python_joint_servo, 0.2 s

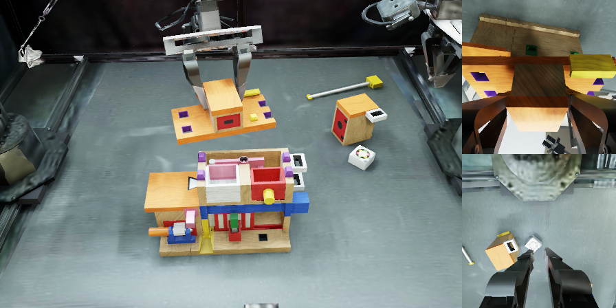R joints -1 -39 38 1 90 1, -3 -311 210, 0 0 -100, -100 1 0, 11. L joints 10 12 -2 -30 80 -89, -43 37 203, -49 -11 -87, 23 -97 0, 45. Camera -562 8 586, 72 3 -70, 1 -100 -3
right.servo_j([-0.010, -0.686, 0.657, 0.010, 1.570, 0.019])
right.gripper.move(0.011)
left.servo_j([0.176, 0.205, -0.042, -0.531, 1.393, -1.553])
left.gripper.move(0.045)

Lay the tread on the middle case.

right.gripper.move(0.010)
left.servo_j([0.095, 0.265, -0.156, -0.535, 1.446, -1.569])
left.gripper.move(0.000)
